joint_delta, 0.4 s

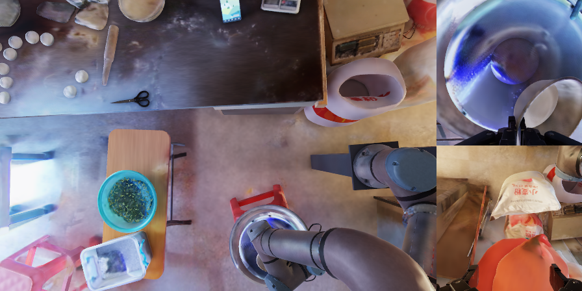R joints 0 -114 76 -51 -63 -90, 257 -436 689, 47 1 -88, 0 100 1, 87. L joints 205 -50 113 2 91 205, -316 583 -7, -16 41 -90, -99 -3 16, 6. Camera 72 640 1092, 5 11 -99, -8 -99 -11

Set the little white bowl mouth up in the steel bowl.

R500500500500500500501 L508507490525492524494
